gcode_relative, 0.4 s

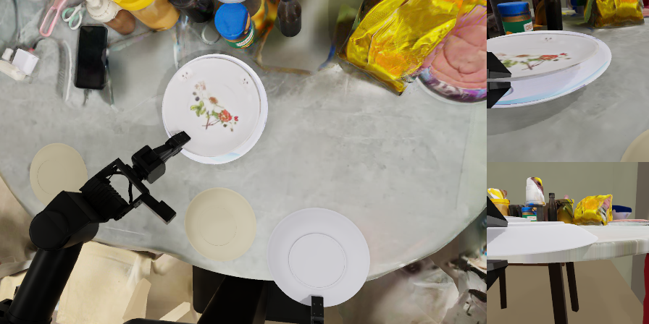R -44 -238 9, 99 -1 -17, -17 0 -99, 35. L 334 73 45, 59 -59 -55, -38 39 -84, 3. Camera 303 -205 712, -3 19 -98, -1 -98 -19

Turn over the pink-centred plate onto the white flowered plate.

T1 G91 G1 X-0.6 Y-0.1 Z0.8 A0.0 B0.0 C0.0 S0.0
T2 G91 G1 X0.0 Y0.0 Z0.0 A0.0 B0.0 C0.0 S0.0
